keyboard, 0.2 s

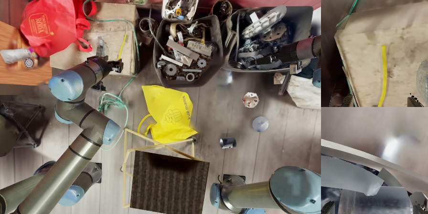R 464 737 167, -43 90 -2, -84 -41 -35, 82. L -236 639 153, 11 89 45, -97 -1 25, 60. Camera 864, -3 99 -10, 100 3 0

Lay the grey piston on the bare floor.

R> w1 x40
